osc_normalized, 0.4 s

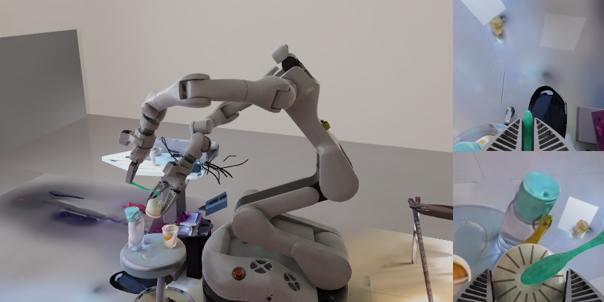R 516 148 149, 53 37 -77, 80 -51 31, 81. L 624 142 266, 39 -6 -92, -8 -100 4, 9. Base. Camera 22 1668 975, 12 -93 -34, -99 -12 0

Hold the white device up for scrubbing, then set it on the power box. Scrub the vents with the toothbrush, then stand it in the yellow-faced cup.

[-0.005, -0.017, 0.015, 0.002, -0.004, 0.001, 0.34, 0.009, -0.018, 0.108, -0.014, -0.025, -0.048, 1.00, 0.000, 0.000, 0.000]
